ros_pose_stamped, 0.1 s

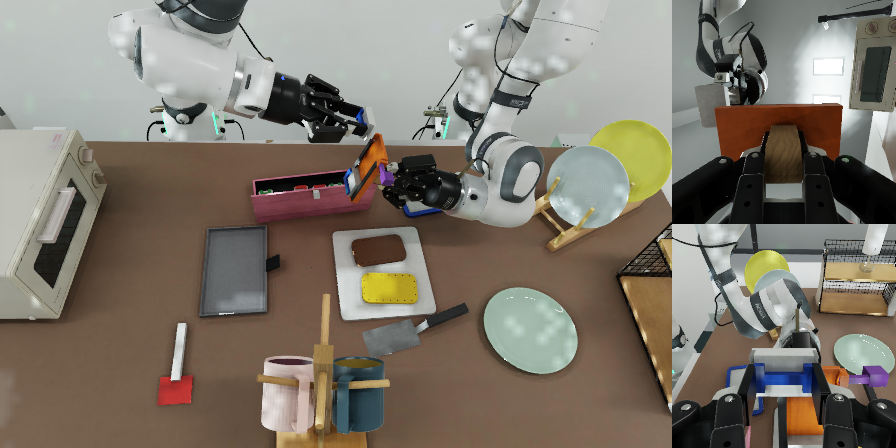R 461 31 370, -9 91 -40, 100 9 -2, 41. L 480 74 261, 6 -92 38, 5 -38 -92, 25. Camera 1059 -28 894, -59 3 -81, 2 100 3
right_pose: {position: {x: 0.4609, y: 0.0315, z: 0.3705}, orientation: {x: -0.567, y: -0.614, z: -0.363, w: 0.412}}
right_gripper: {position: 0.0415}
left_pose: {position: {x: 0.4795, y: 0.0744, z: 0.2610}, orientation: {x: -0.008, y: 0.556, z: -0.831, w: 0.037}}
left_gripper: {position: 0.0248}

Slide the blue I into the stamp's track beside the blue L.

right_pose: {position: {x: 0.4779, y: 0.0495, z: 0.3703}, orientation: {x: -0.559, y: -0.609, z: -0.379, w: 0.416}}
right_gripper: {position: 0.0017}
left_pose: {position: {x: 0.4795, y: 0.0746, z: 0.2610}, orientation: {x: -0.009, y: 0.556, z: -0.831, w: 0.038}}
left_gripper: {position: 0.0002}
